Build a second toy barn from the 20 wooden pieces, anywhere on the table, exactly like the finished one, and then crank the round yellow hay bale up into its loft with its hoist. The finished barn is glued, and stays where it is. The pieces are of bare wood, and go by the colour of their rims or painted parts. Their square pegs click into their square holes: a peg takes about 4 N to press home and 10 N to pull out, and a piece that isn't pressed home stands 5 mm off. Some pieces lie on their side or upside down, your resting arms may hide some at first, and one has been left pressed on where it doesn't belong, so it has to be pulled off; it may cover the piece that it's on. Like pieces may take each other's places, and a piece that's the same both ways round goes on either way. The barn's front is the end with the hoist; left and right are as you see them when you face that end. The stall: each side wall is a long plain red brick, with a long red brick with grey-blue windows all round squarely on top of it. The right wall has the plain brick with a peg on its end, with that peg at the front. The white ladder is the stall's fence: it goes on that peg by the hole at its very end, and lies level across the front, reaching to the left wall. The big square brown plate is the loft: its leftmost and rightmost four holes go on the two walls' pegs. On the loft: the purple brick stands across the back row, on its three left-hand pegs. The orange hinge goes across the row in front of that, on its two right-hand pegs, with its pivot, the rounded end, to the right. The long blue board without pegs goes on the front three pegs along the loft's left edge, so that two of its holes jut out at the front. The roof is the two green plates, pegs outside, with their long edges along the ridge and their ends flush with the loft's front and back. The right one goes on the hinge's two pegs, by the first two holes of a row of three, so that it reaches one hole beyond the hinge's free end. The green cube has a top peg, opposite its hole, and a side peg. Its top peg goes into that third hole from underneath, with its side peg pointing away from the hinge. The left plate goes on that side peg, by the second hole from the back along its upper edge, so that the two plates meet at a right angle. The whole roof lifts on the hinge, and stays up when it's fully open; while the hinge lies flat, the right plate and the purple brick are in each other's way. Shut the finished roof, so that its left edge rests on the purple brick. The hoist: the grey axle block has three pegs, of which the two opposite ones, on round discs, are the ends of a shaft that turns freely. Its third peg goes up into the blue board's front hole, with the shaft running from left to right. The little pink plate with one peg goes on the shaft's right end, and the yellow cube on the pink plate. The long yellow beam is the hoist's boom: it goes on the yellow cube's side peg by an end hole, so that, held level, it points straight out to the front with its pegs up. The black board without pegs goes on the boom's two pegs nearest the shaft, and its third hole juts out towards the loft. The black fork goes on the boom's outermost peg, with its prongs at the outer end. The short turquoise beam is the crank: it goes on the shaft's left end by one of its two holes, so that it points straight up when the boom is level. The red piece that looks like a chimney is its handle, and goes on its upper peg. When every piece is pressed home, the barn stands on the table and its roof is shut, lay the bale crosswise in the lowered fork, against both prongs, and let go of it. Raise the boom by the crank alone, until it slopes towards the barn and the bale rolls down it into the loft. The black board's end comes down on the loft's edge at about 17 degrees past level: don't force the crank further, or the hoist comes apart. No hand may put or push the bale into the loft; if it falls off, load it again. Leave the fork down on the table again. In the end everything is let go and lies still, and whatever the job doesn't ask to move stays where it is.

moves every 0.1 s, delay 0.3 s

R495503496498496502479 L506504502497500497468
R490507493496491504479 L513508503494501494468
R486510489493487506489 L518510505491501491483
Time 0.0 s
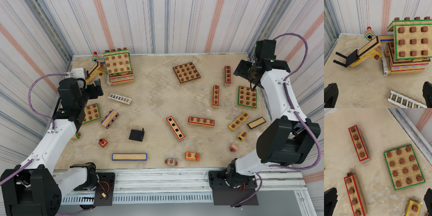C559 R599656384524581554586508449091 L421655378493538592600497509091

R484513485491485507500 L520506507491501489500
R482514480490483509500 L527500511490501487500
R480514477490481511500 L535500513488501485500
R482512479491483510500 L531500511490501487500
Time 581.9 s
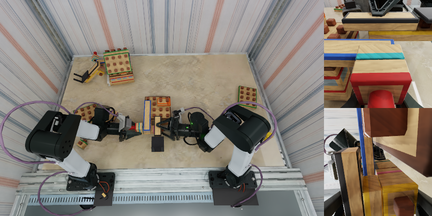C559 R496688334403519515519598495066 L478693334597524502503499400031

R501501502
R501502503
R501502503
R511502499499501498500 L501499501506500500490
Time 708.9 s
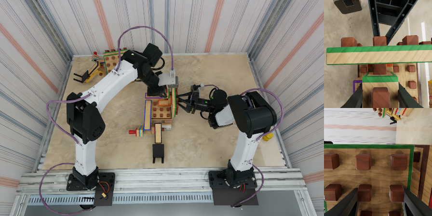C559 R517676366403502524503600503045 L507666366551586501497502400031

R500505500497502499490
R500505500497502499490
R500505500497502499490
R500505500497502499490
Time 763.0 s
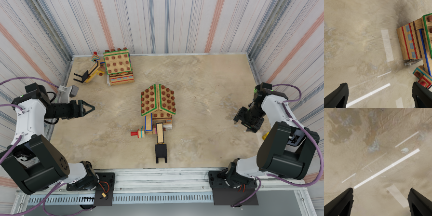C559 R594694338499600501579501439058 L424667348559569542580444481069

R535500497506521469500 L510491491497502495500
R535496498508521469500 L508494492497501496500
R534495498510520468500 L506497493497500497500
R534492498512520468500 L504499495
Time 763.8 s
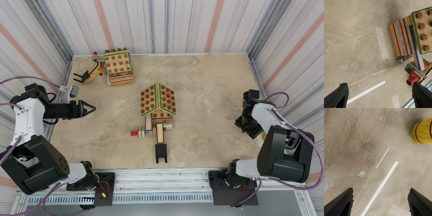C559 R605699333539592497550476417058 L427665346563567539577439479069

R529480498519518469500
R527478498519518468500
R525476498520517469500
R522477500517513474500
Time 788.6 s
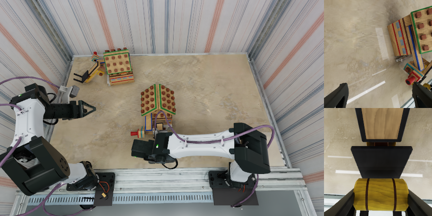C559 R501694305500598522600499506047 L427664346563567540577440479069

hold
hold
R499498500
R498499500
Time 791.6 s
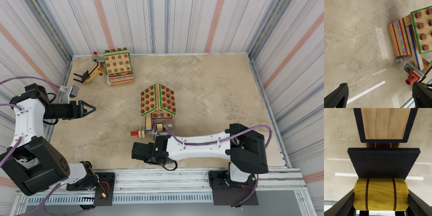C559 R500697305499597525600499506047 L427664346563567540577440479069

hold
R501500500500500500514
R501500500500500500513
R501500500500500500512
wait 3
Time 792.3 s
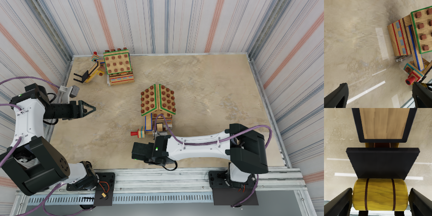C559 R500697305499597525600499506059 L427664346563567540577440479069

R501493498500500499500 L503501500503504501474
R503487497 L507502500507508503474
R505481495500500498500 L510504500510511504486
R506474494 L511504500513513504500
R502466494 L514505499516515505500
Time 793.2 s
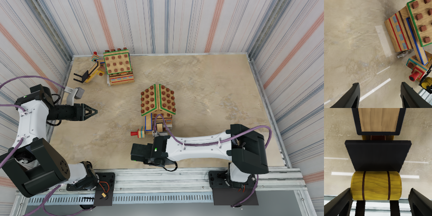C559 R501694304502597524600496507059 L431667344565567537576445466044

R512463505513502503500 L521503498524521503500
R515459507519502504500 L521503497524521503500
R518455509523502505500 L521503497524521502500
R522452510526502506510 L521502496525520502500
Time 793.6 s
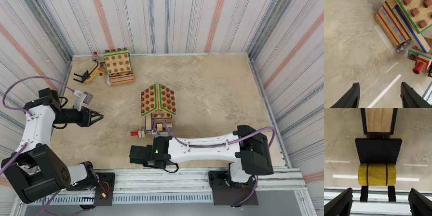C559 R502687303502595532600496506059 L437670342568564534569458441044

R526453512527502506510 L520502495525520502500
R528454513528502506506 L520502494525520502500
R527454513528501507500 L520502494525520501500
R525453513528501509500 L520503493525520501500
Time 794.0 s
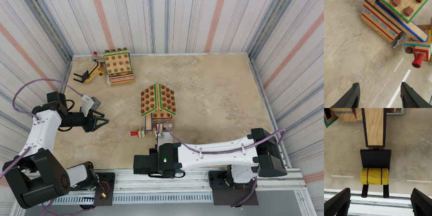C559 R504678304495587549600502507066 L443673339572562532559470425044

R525451513528500511500 L520503492525520500500
R524450512527500512500 L519503492525520500500
R523449511527499513500 L519502491525520500500
R521453507524498513500 L519503490525520499500
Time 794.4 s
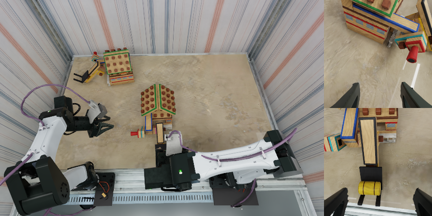C559 R509666305486569571599509510069 L449676335576558529542490410044

R521457505521496513500 L519503489525520499500
R517468505515498509500 L518503490525519499500
R513477506510499505500 L517502490525518498500
R510485506507501502500 L518502493523515498500
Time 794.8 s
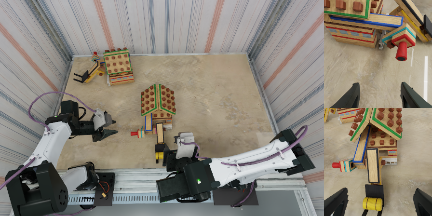C559 R513655305475550583596520517069 L454679331580555525525508403044

R509490505505501500500 L517502496520512497500
R509491504504500499500 L515501498516510497500
R508492504503500499500 L512500501511507497500
R507493503 L511499502507505497500
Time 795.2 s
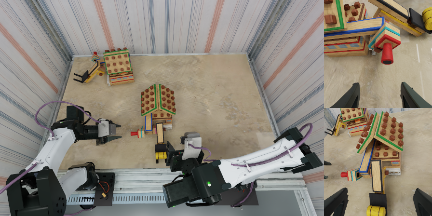C559 R514651306472543586595524519069 L459682326583552522509525404044

R505495502 L511500500504503496500
R503497501 L510500500502502496500
L510501499501501496500
L508500500500501497500
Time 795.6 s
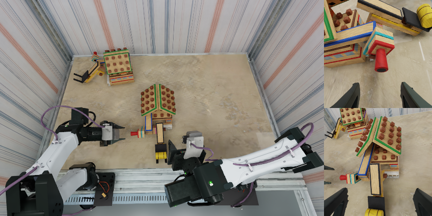C559 R516649307472542587595523519069 L461683326584551520504532405044

L505499501
L503498502
L502498502
L502499502
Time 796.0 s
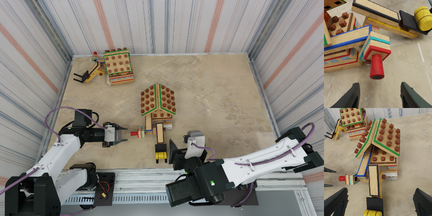C559 R517649307473541587595523519069 L464684325585550519503532405044

L502499501
hold
hold
hold
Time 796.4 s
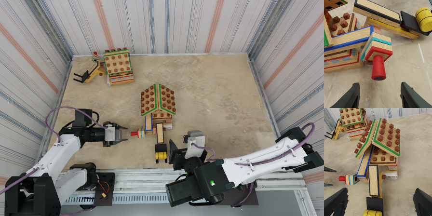C559 R517649307473541587595523519069 L464684326585549520503532405044

hold
hold
L505500504501499498500
L510501509501497498500
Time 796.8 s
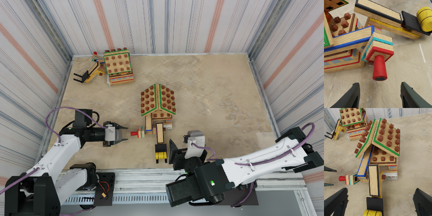C559 R517649307473541587595523519069 L464684326585549520504532405044

L509501510501497499500
L508501511502497500500
L506502511502497501500
L506506508502497502500
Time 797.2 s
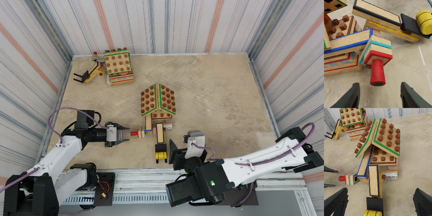C559 R517649307473541587595523519069 L467685326587546518503531405044

L504508508501496503500
L503508509501496504500
L501506510502496504500
L501507509501496504500
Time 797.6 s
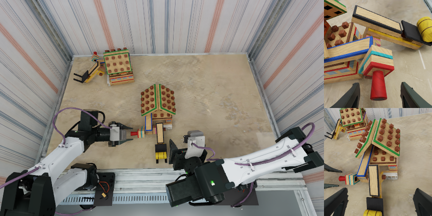C559 R517649307473541587595523519069 L470685326588544517503531405044

L501509507501497504500
L500509507501497504500
L498507508501497504500
L497505509502496504500
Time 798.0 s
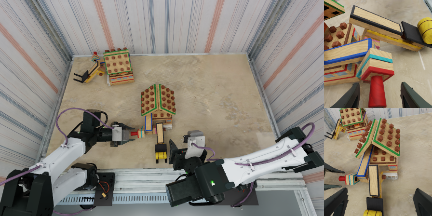C559 R517649307473541587595523519069 L472686326588544517503531405044

L496504508502496504500
L496504508502496504500
L496504507502496504500
L497503506502497503500
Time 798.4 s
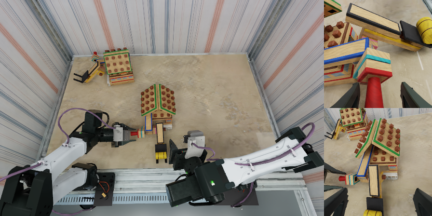C559 R517649307473541587595523519069 L473687326588545516502530405044

L498502505502498502500
L499501503
hold
hold
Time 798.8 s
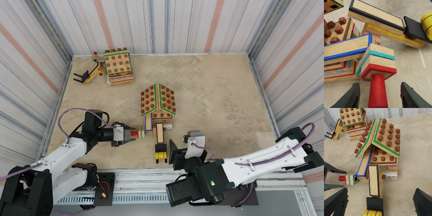C559 R517649307473541587595523519069 L472687327586547519504531405044

hold
hold
L500500499499500500460
L500500499499500500460
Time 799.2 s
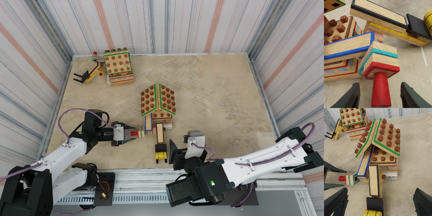C559 R517649307473541587595523519069 L472688328586547520505532405044

L500500499499500500478
L500500499499500500484
L500500499499500500484
L500500499500500500484
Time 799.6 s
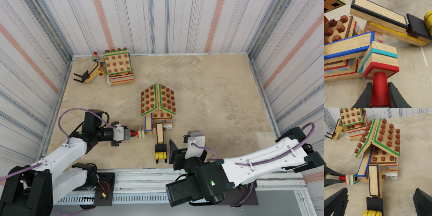C559 R517649307472541587595523519069 L472688328586547520505532405017

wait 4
L500500499495500500490
L499500498490500499490
L499500499487500499490
L500498500485500499490
L500497500484501498490
L500497500484501498490
L499498499483500499490
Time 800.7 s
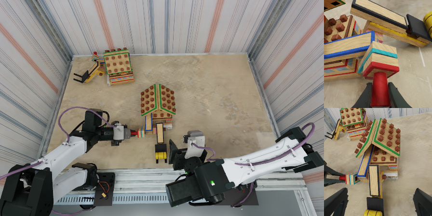C559 R517649307472541587595523519069 L472687328586548518505527404017

L499498499484500500490
L499498499484500500490
L499499499483500499490
L499499499484501499490
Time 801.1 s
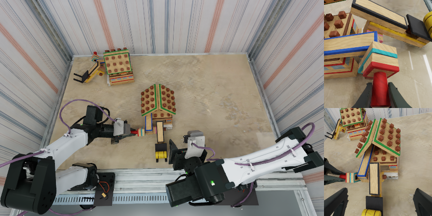C559 R517649307472541587595523519069 L472687329586549511505514401017

L499499499484501499490
L499499499484501499490
L499499499485501499490
L498499499485501499490
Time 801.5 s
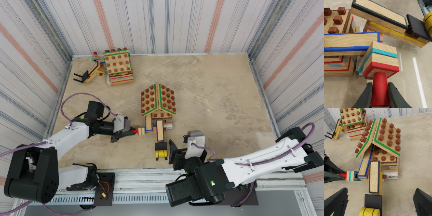C559 R517649307472541587595523519069 L472686329587550505505502400017

L498499499485501499490
L498499499485501499490
L498498499485500499490
L499498499485500499490
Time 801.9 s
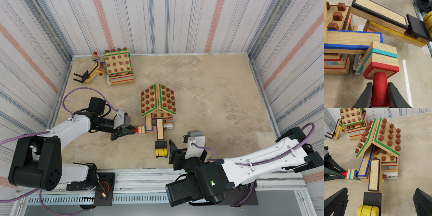C559 R517649307472541587595523519069 L472686330587549499505489401017

L498498499484500499490
L498498500484501499490
L498498500484501499490
L498498500485501499490
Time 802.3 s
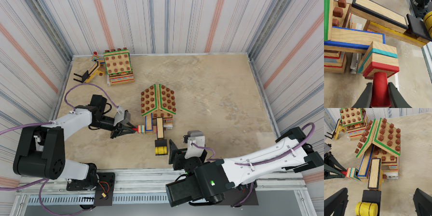C559 R517649307472541587595523519069 L472686331587548492505475403017

L498498500485500499490
L498499500485500498490
L498499500484500498490
L498498500484500498490
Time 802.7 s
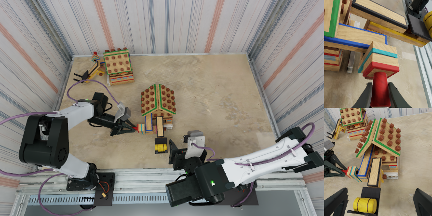C559 R517649307472541587595523519069 L472685332587546486505463407017

L498498500484500499490
L498499502486500499490
L499500503487500499490
L499500502490500499490
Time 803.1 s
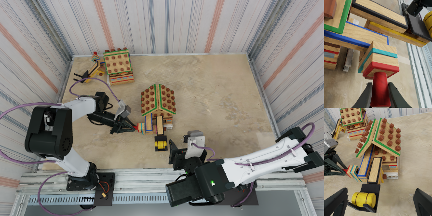C559 R517649307472541587595523519069 L472685333588543480504451413017

L499500502494500499490
L499500501496500499490
L498500501497500499490
L499500501497500499490
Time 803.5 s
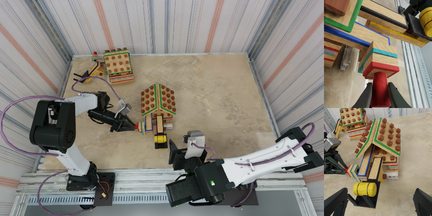C559 R517649307472541587595523519069 L472685333588541477504444417017

L499500501497500499490
hold
hold
hold
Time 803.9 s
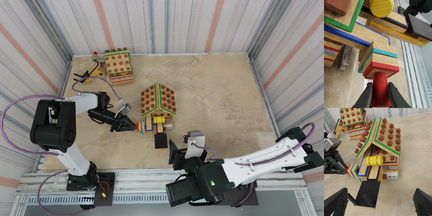C559 R517649307472541587595523519069 L472685334588541476504443418017

hold
hold
hold
L500501501506500501490
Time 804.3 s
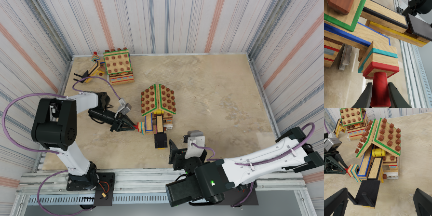C559 R516649307472541587595523519069 L472685334588540476504442419017

L502502501513500501490
L502502500518500502490
L502502499522500502490
L502502500522500503490
L501502501522500503490
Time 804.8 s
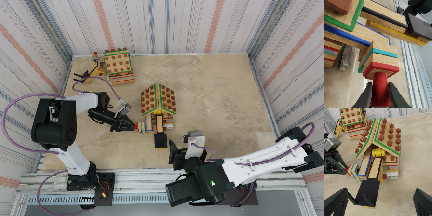C559 R516649307472541587595523519069 L472686333589541478504447415017

L502502501522500503490
L502502501522500503490
L502502501522499503490
L502502502522499502490
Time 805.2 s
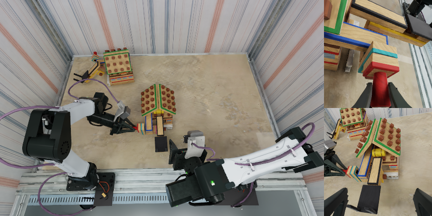C559 R516649307472541587595523519069 L472686332588545486504463407017

L502502502522499502490
L502502503522499502490
L502501503522499503490
L502501503522499503490
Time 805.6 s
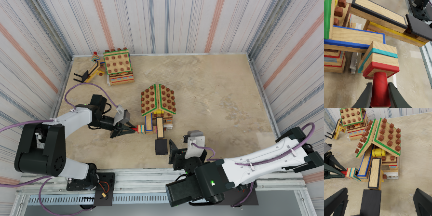C559 R516649307472541587595523519069 L472686331588548495505481402017

L502501503522499502490
L501501503521498502490
L501501503521498502490
L502501503521498502490
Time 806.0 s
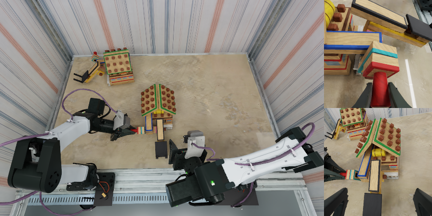C559 R516649307472541587595523519069 L472686330587549502504496400017

L502501501518498502490
L501502499516498501490
L501502498513498501490
L501502499509498501490
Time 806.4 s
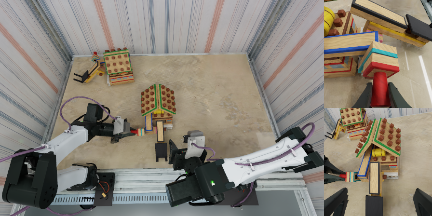C559 R516649307472541587595523519069 L472687329586549511504516401017

L502501500505499500490
L502501500503499500490
L502501500503499500490
hold
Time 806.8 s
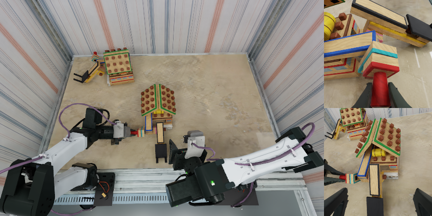C559 R516649307472541587595523519069 L472687328586549516504524403017

hold
hold
hold
hold
hold
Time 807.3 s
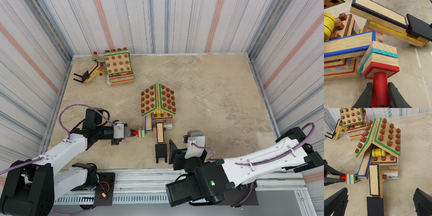C559 R516649307472541587595523519069 L472688328586548517505526404017

hold
hold
hold
hold
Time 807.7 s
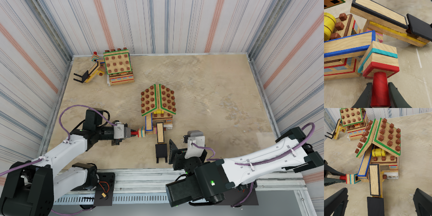C559 R516649307472541587595523519069 L472688328586548518505526404017

L500500501501500500524
L500500501501500500524
L500500501501500500519
L500497502
L501496502
L501496502
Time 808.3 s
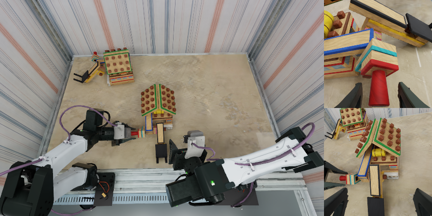C559 R516649307472541587595523519069 L472689328585549518505525403039

L491493494499502499500
L480490485497504499500
L476485486497503499500
L479479489498504497500
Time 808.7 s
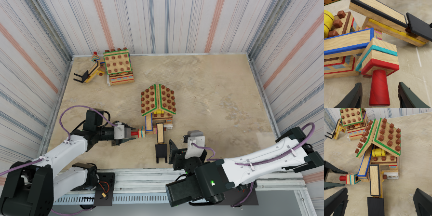C559 R516649307472541587595523519069 L472689328585549518505526403039

L486478492496502496500
L489480495493500495500
L491482498488496493500
L490482503484492492500
